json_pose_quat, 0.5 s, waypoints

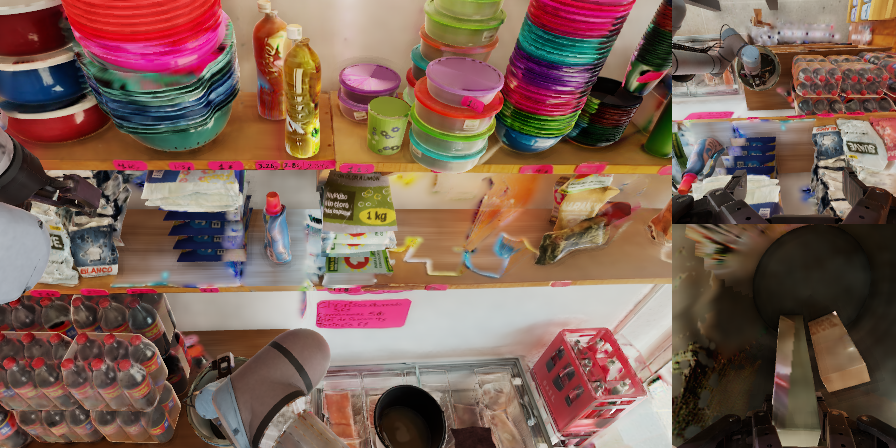R 504 191 -430, 56 -14 -82, 24 97 -1, 39. L 372 363 413, 45 1 -89, 2 100 2, 87. Camera -112 2 863, 71 -7 -70, -5 -100 5
{"right": {"position": [0.504, 0.191, -0.430], "rotation": [0.300, 0.114, 0.946, -0.039], "gripper": 0.039}, "left": {"position": [0.372, 0.363, 0.413], "rotation": [0.232, 0.013, 0.973, 0.010], "gripper": 0.087}}

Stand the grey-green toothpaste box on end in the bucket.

{"right": {"position": [0.504, 0.190, -0.432], "rotation": [0.299, 0.115, 0.946, -0.039], "gripper": 0.006}}
